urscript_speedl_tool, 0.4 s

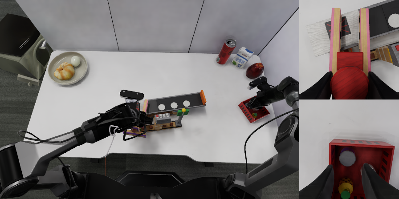R 470 788 342, -8 98 16, 88 0 48, 31. L -64 663 231, 5 94 33, 99 1 -16, 39. Camera 859, -1 91 42, 100 1 0

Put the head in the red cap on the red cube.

speedl(in_tool([0.000, 0.000, 0.000, 0.00, 0.00, 0.00]), a=5) # right
rq_move(178) # right
speedl(in_tool([-0.007, 0.001, 0.012, 0.02, -0.02, -0.01]), a=5) # left
rq_move(255) # left
